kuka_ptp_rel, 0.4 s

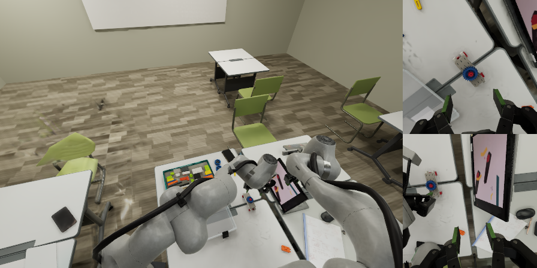R joints 20 -22 -36 -131 -13 113 -28, 431 -461 310, 0 0 -100, 34 -94 0, 50. L joints -60 41 9 -75 -6 116 -39, 434 -293 157, 0 0 -100, -18 -98 0, 75. Camera -55 5 1137, 70 4 -71, 7 -100 1

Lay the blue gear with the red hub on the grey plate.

L: PTP_REL {A1 0.03, A2 0.37, A3 -0.03, A4 0.09, A5 -0.05, A6 0.23, A7 0.07}
L: GRIP(74.5)
